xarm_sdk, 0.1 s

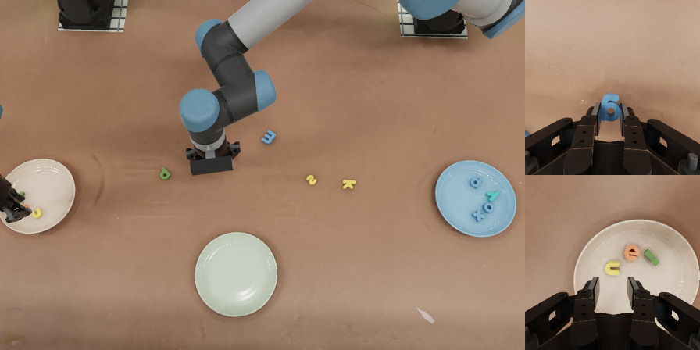R 641 -551 89, 0 0 -100, -80 -59 0, 33. L 503 -93 50, 0 1 -100, 17 -99 -1, 21. Camera 876 51 1055, -32 -3 -95, -3 100 -2
right.set_servo_cartesian([641.4, -550.9, 88.6, 179.9, 0.1, -53.6])
right.set_gripper_position(331)
left.set_servo_cartesian([503.1, -93.1, 50.2, -179.6, -0.1, 9.6])
left.set_gripper_position(211)

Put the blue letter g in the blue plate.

right.set_servo_cartesian([641.4, -550.8, 88.5, 179.9, 0.1, -53.6])
right.set_gripper_position(333)
left.set_servo_cartesian([502.9, -93.0, 52.5, -179.7, -0.2, 9.6])
left.set_gripper_position(4)
